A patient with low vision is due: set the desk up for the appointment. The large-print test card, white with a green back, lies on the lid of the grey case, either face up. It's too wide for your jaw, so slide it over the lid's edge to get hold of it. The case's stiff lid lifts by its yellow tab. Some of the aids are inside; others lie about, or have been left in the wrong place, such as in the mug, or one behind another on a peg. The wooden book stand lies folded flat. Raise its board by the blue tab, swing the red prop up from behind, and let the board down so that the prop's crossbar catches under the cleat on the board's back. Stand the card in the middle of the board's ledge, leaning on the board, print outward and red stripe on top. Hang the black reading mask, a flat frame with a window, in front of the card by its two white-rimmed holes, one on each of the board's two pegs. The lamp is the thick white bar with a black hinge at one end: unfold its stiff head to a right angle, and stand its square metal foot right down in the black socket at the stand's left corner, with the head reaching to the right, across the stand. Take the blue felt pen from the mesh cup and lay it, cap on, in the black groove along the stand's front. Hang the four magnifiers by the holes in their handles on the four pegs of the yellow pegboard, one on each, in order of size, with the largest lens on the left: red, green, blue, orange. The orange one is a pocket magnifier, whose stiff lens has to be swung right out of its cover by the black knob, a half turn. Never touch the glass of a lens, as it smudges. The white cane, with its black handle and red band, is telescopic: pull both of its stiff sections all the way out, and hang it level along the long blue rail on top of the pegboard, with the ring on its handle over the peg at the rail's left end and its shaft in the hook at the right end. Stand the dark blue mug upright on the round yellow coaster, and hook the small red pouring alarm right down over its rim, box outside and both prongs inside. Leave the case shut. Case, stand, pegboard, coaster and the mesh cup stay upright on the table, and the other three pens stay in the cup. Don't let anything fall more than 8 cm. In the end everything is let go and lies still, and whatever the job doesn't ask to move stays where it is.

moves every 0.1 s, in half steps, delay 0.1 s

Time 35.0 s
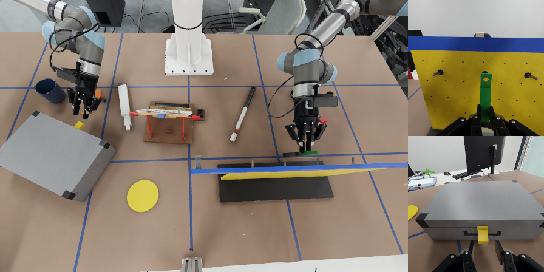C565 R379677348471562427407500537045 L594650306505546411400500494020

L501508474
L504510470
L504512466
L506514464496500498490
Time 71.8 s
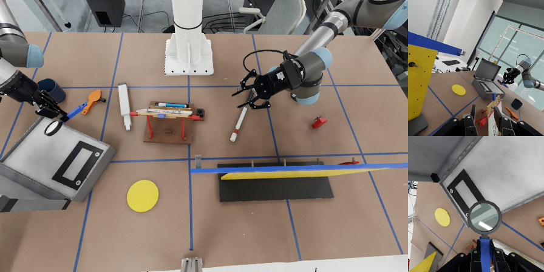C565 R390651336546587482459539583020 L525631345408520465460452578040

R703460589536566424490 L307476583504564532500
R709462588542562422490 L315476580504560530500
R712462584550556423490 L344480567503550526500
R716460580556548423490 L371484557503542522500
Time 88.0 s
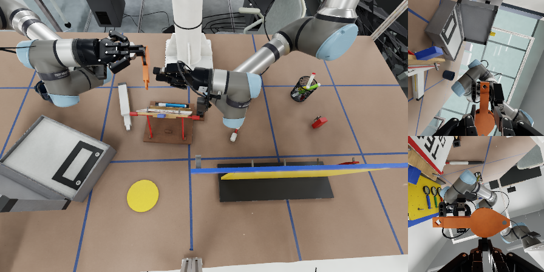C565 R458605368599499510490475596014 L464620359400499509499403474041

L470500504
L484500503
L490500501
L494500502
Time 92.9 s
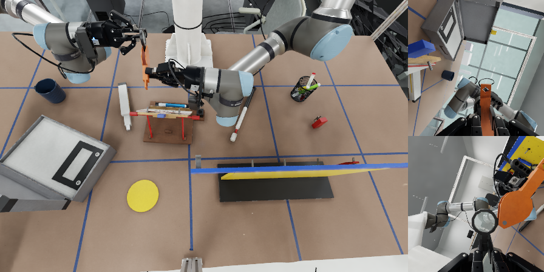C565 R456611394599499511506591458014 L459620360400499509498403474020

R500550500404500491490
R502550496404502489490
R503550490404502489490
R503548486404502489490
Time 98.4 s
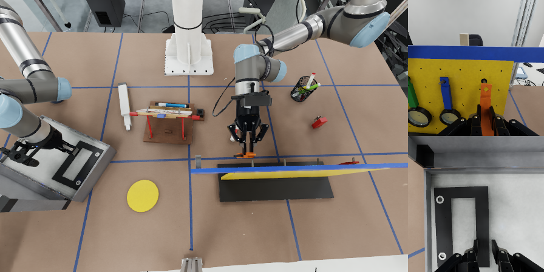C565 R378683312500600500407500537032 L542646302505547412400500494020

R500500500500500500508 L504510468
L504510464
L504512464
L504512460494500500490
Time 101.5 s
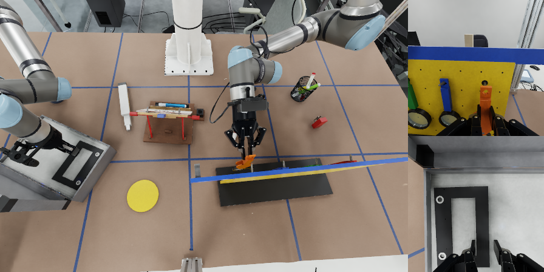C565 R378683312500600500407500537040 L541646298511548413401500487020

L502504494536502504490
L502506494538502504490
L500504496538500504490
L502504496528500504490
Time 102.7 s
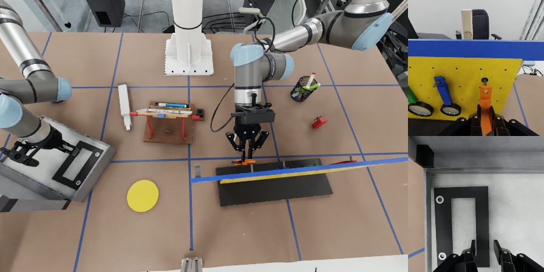C565 R378683312500600500407500537040 L541647297509567426401500488020

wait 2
L498502500
L498504498
L498504498
L498504496
L500506496
L500506496
L500506494
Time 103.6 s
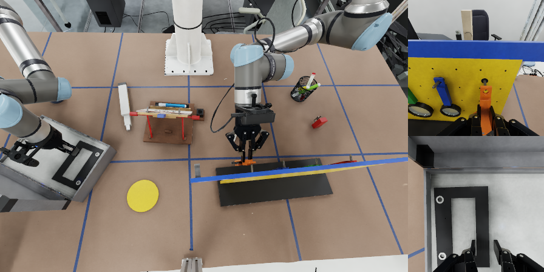C565 R378683312500600500407500537040 L541647296509567426401500488020

L500506492
L500506492
L500506492
L502506494
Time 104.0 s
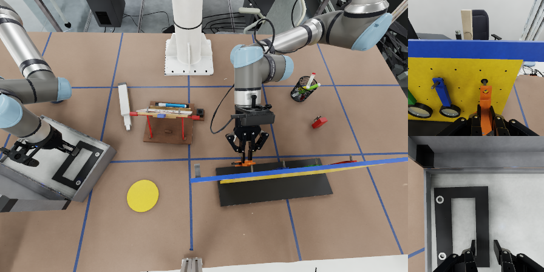C565 R378683312500600500407500537040 L541647296509567426401500488020

L502506494
L502506494
L502506492
L500506492
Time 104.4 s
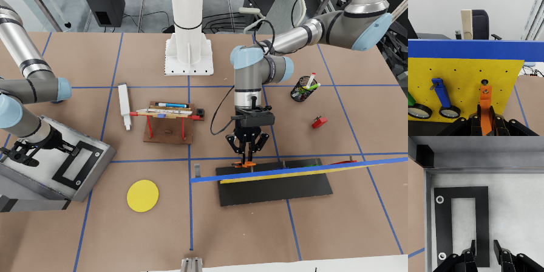C565 R378683312500600500407500537040 L541647295509567426401500488020

L500504494
L500504494
L500504494498500500490
L500506494
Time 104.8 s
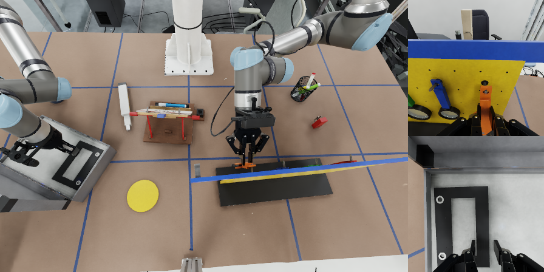C565 R378683312500600500407500537040 L541648294509567426401500488020

L502506492
L500506494
L500506494
L500506494
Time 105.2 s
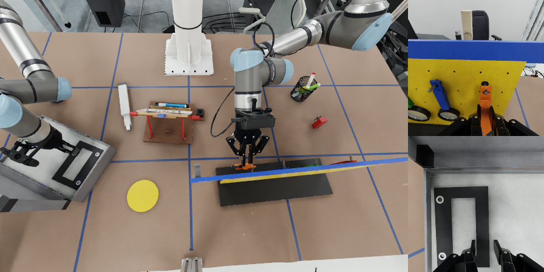C565 R378683312500600500407500537040 L541648293509566425401500488020

L500506492
L502506492498500500490
L502506492
L502506494
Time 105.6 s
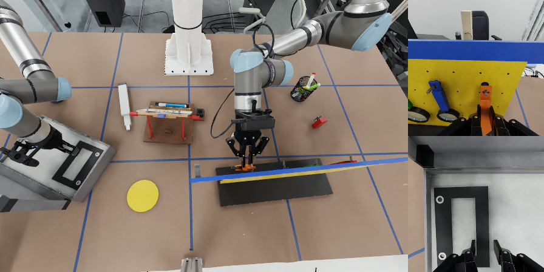C565 R378683312500600500407500537040 L541648292509566425401500488020

L502506494
L500506494
L500506492498500500490
L500506492
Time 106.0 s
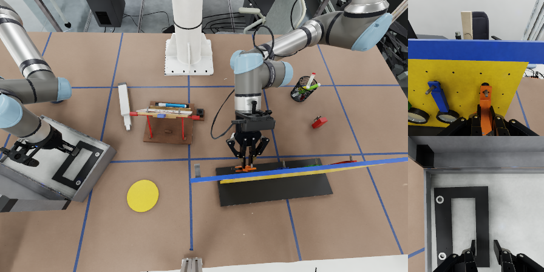C565 R378683312500600500407500537040 L542649292509565425401500488020

L500506492496500500490
L500506492
L500506494
L500506498
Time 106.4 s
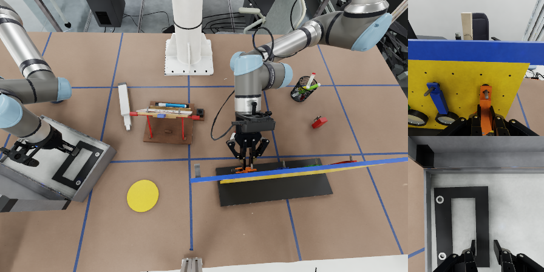C565 R378683312500600500407500537040 L542649291509564424401500488020

L500506500
L500506500
L500504500
L500504500
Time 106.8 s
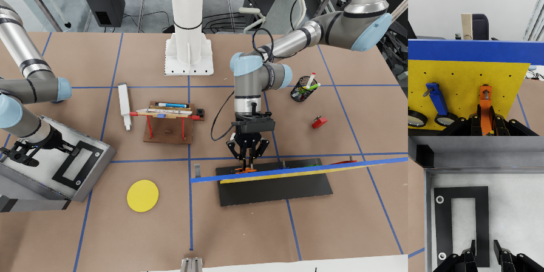C565 R378683312500600500407500537040 L542649290509564423401499488020

hold
hold
hold
R502502496 L500502502502500498520
R504504494500498500500 L500502502502500498520
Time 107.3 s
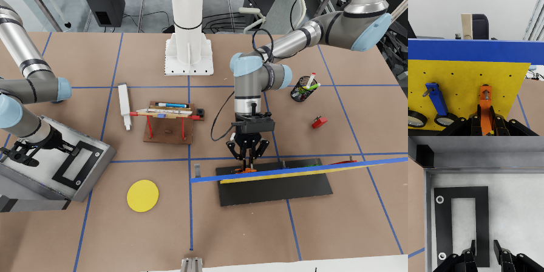C565 R378683312500600500407500537040 L542649290509564423401500488020

R504508494 L497484524502500498520
R502512494 L495466546502500500520
R502510496 L493450560500500500514
R500508498 L494440568
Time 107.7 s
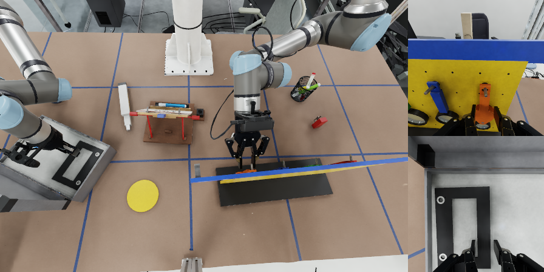C565 R379684312500600500407500536040 L541648293509564424401500488040

R500504498 L495452554
L498466538
L499480522
L499488512
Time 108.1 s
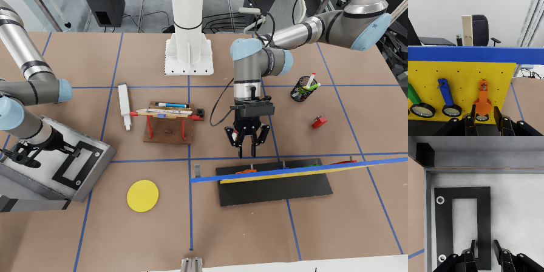C565 R379684312500600500407500536040 L541643299509564424401500488040

L502494506
L502496502
hold
hold
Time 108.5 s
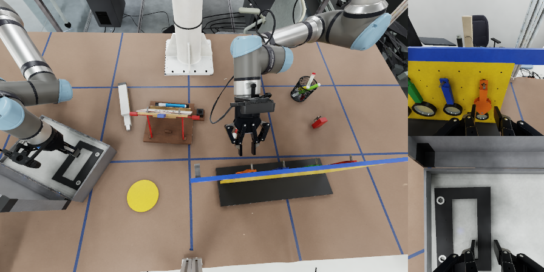C565 R379685312500600500407500536040 L540642300509564424401500488040

hold
hold
R500502500500500500460
R500502500500500500460
R500502500500500500460
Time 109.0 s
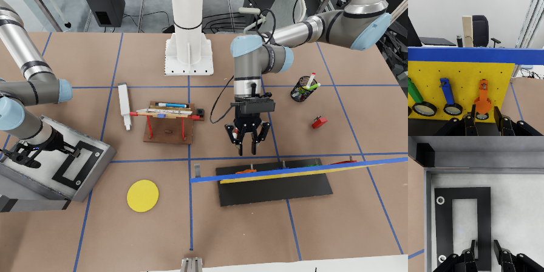C565 R379685312500600500407500536040 L541642300509564424401500488040

hold
R500502500500500500471
R500502500500500500473
R500474500500500500473
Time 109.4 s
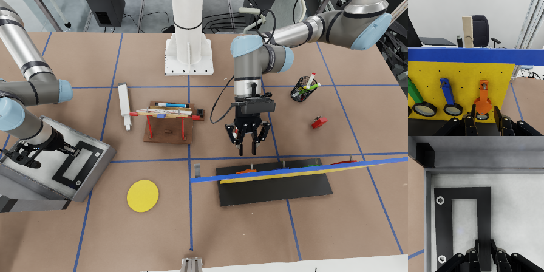C565 R379685311500600500407500536026 L541642300509564424401500488040

R500444502500500500473
R519412515492504498490
R537384526486508493490
R575380554473518486490
R608384576463526482490
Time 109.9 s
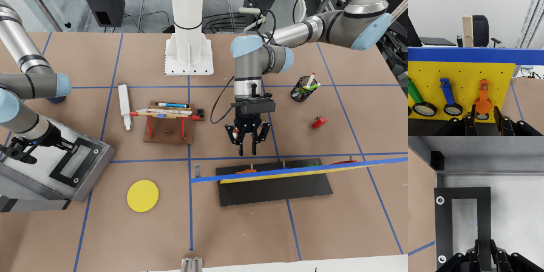C565 R381676313501600498407502536026 L541642300509564424401500488040

R635390596453532477490
R654396609449534475490
R664400615446538471490
R668402618444542469490
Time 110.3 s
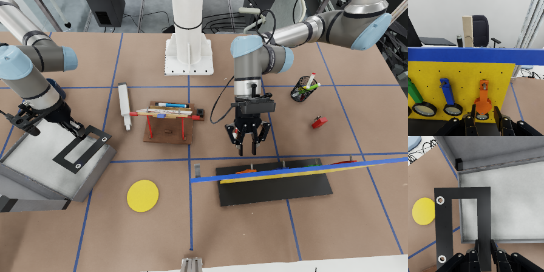C565 R396664323507598480412516546026 L541642300509564424401500488040

R672408620444548463490
R673414622442554459490
R677426622443562453490
R679436622443570449490
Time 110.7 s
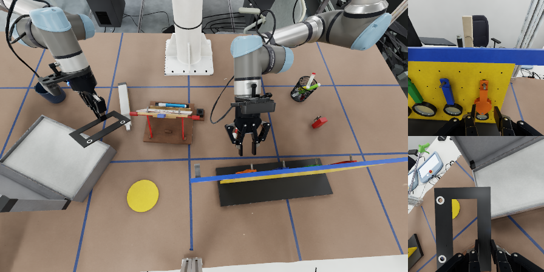C565 R417654337513589455426538555026 L541642300509564424401500488040

R686464613447574447490
R690488605451576445490
R693524589459574450490
R694552577465570452490
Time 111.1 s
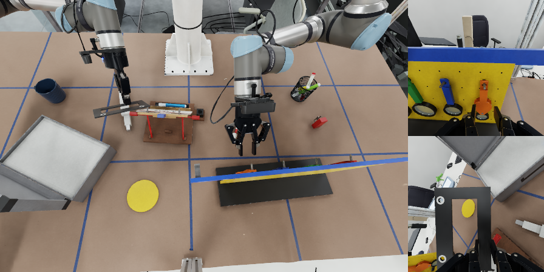C565 R439649350512573433455564562026 L541642300509564424401500488040

R687576562472564456490
R679588552476560461490
R652582541482550469490
R626570531485540475490
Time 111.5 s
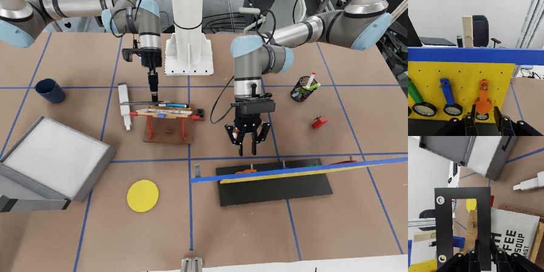C565 R461658358504562422485578561026 L541642300509564424401500488040

R585548521491528483490
R551530513495516490490
R528516506496510494490
R512508503
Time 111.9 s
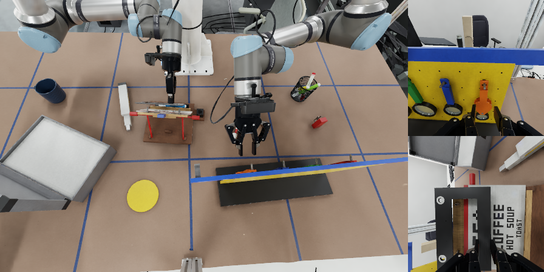C565 R473664361499558419500581558026 L541642300509564424401500488040

R506502500
hold
hold
hold
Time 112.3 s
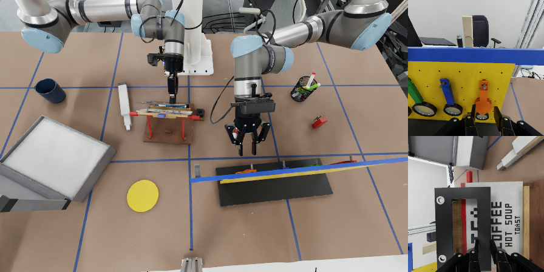C565 R475665361498558418502582558026 L541642300509564424401500488040

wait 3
R504516506
R507530512502498500490
R508536508
R508538502
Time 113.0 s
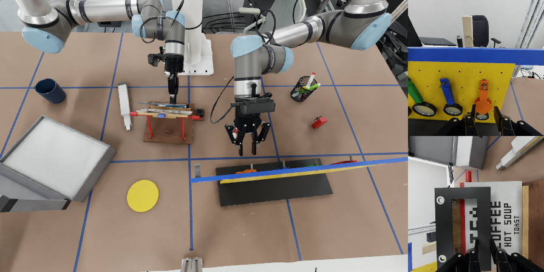C565 R475666362498558419502582558026 L541642300509564424401500488040

R506530500
R504520498
R502512498
R502506498
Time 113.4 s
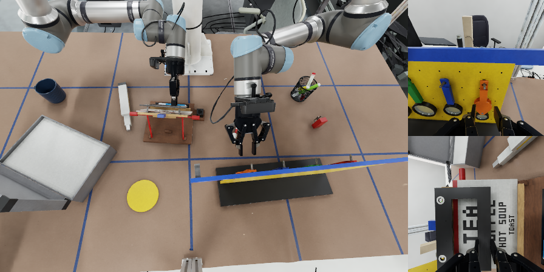C565 R476670362498558419502581558026 L541642300509564424401500488040

hold
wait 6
R498502496
R498506492
R499512486
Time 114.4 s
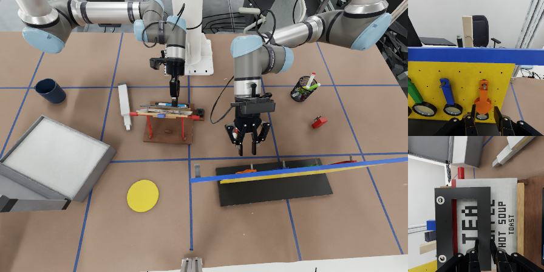C565 R476671362498559419502581558026 L541642300509564424401500488040

R499516480
R499514484
R499510488
R500504494
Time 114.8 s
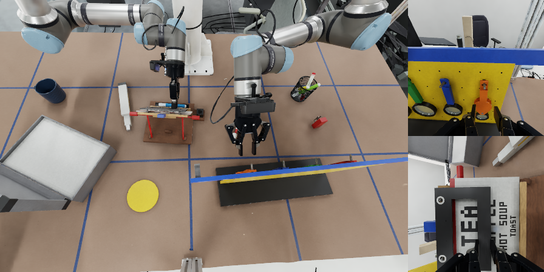C565 R476672360498558419502581558026 L541642300509564424401500488040

hold
hold
hold
hold
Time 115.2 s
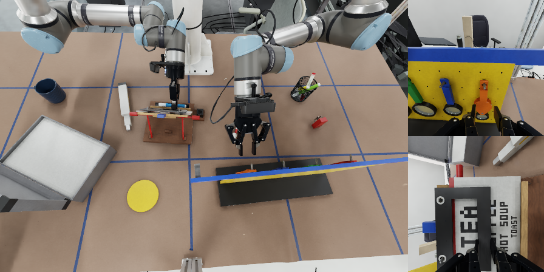C565 R476673359498559419502581558026 L541642300509564424401500488040

hold
R500500502500500500519
R500500502500500500519
R501482524500500500519
R501466548500500500519
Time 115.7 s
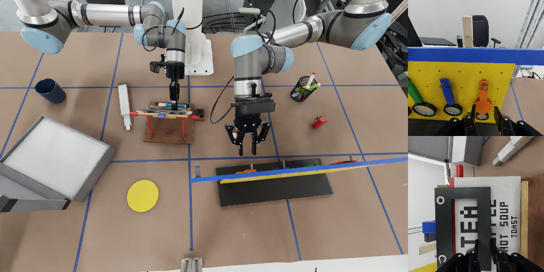C565 R476673359498559419502581558027 L541642300509564424401500488040

R473436547510492499517
R444412537522482499500
R406398501536472500500
R378392467548462501500
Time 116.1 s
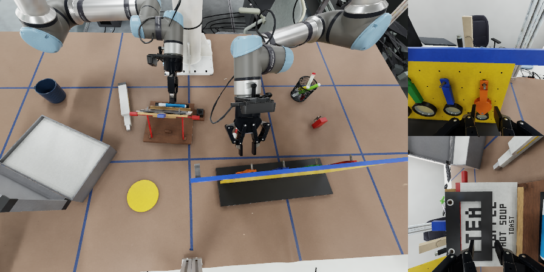C565 R472665364501563422499578563045 L541642300509564424401500488040

R357388436554456499500
R348386421558452499500
R345384413558452499500
R345384409556450501500
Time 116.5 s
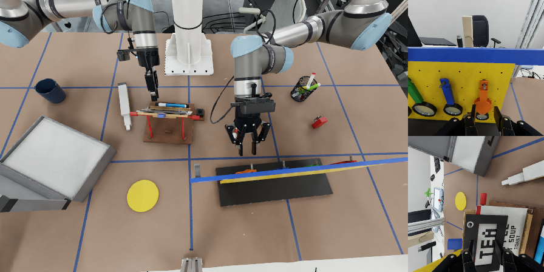C565 R457654357511577438489563577045 L541642300509564424401500488040

R345382405552450503500
R345382403548450505500
R345384397544452506500
R346384393540452508500
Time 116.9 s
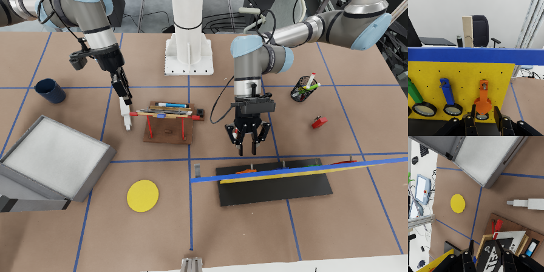C565 R438641345520589460471544585045 L541642300509564424401500488040

R344388389535454512500
R346386385533454512500
R346386381529454514500
R349388377525456513500
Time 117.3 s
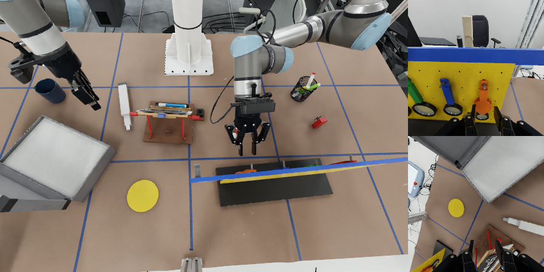C565 R419628332521596479452529583045 L541642300509564424401500488040

R349390375523456513500
R347394373523456513500
R343404371523454511500
R341410371523454511500
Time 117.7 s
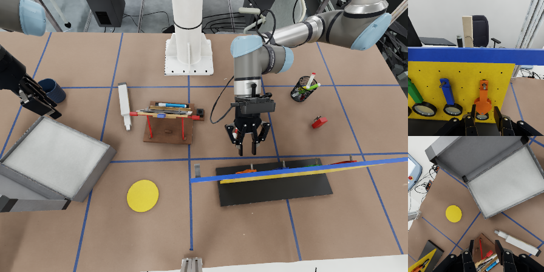C565 R401615317517598493436516575045 L541642300509564424401500488040

R337426369526454507500
R333438369526454505500
R329464370530454500500
R325486372532456496500
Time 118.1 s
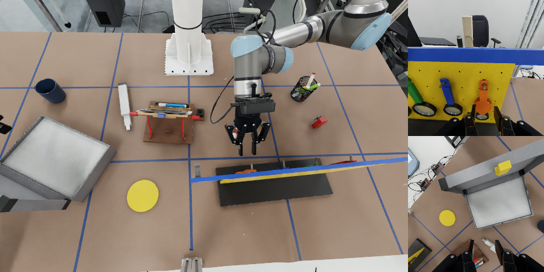C565 R382607301512599506422506562045 L541642300509564424401500488040

R329506378533460492500
R334520385533462488500
R359524404529468488500
R382524421525474489500
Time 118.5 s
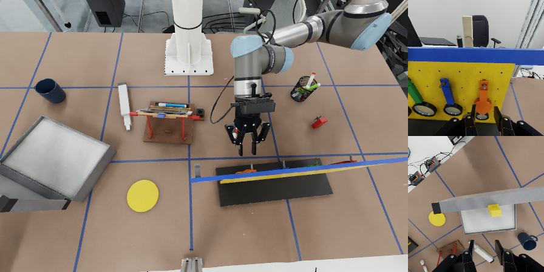C565 R361607286512597522412500548045 L541642300509564424401500488040

R419516447516482493500
R448510469510490497500
R471504484504494498500
R484500491
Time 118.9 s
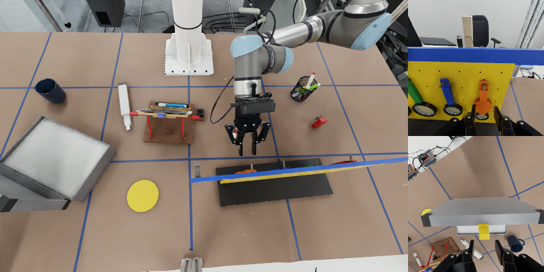C565 R350609278513594531408500540045 L541642300509564424401500488040

R492500496
R496498498
R498498498
hold
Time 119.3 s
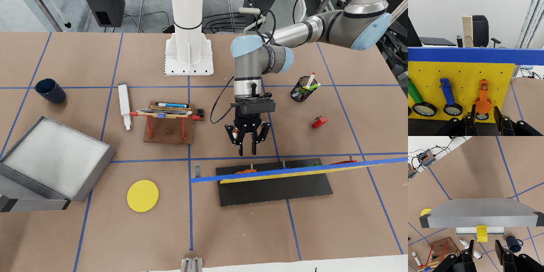C565 R349610278513594531408500540045 L541642300509564424401500488040

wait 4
R506528506
R511554511502500498500
R513576519
R517590525
R513572521
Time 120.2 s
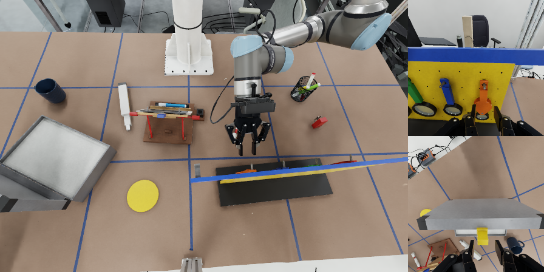C565 R350613278513594531408500539045 L541642300509564424401500488040

R509552517
R505532510
R504520506
R504512504
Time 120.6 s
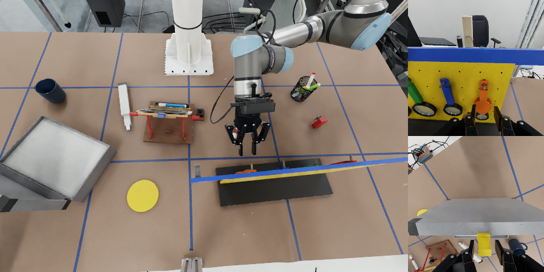C565 R351620280514594531408500539045 L541642300509564424401500488040

R504510504
R502508504
R502504502
hold
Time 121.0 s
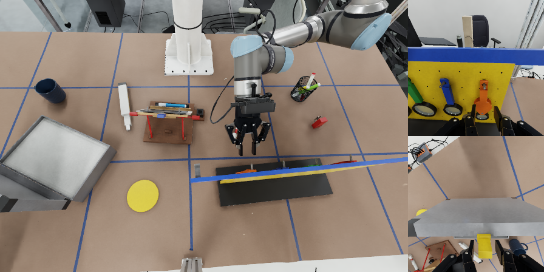C565 R351621281514594532408500539045 L541642300509564424401500488040

hold
hold
hold
R498498500500500500460
R498498500500500500460
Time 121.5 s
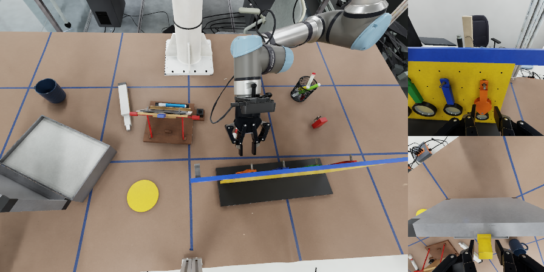C565 R351621281514594532408500539045 L541642300509564424401500488040

R498498500500500500460
hold
R504498506496500502466
R505496516494500504475
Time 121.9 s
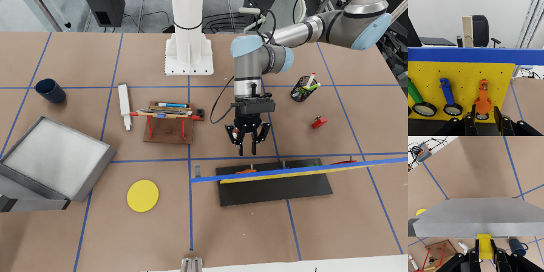C565 R351621281514594532408500539025 L541642300509564424401500488040

R516496537486500507475
R525496557479500509475
R534500578473500511490
R541504592467500512490
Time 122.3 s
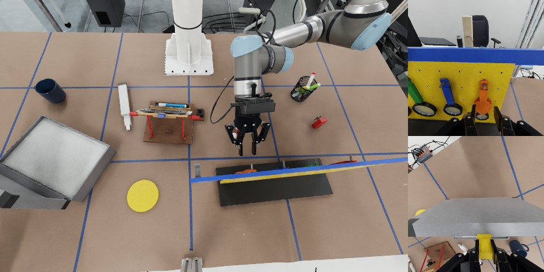C565 R353621285511596526408500539025 L541642300509564424401500488040

R544510601463500514490
R548516607461500516490
R548524607459500516490
R550530607459500516490
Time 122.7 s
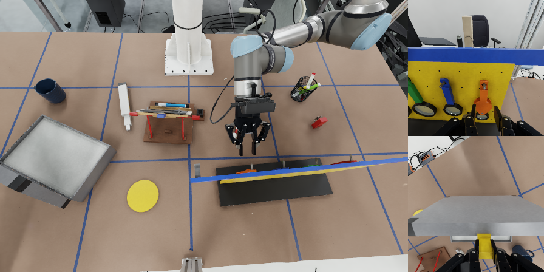C565 R358623297505599512408500539025 L541642300509564424401500488040

R550538605459500514490
R548544605459500514490
R548552603459500514490
R547558599461500514490
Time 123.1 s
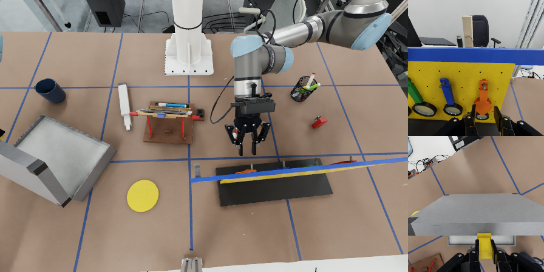C565 R362627308499600497408500539025 L541642300509564424401500488040

R545566595461500516490
R543572591461500516490
R500500500500500500490
R500500500500500500490
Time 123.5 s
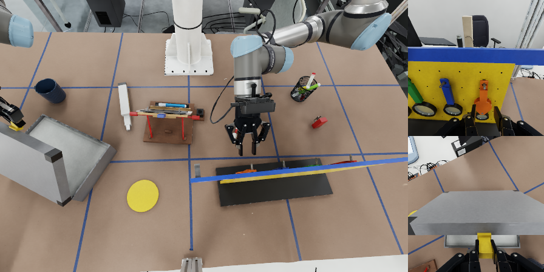C565 R367634319492598482408500539025 L541642300509564424401500488040

R493486488506500496490
R494484492
R496488496
R498492498
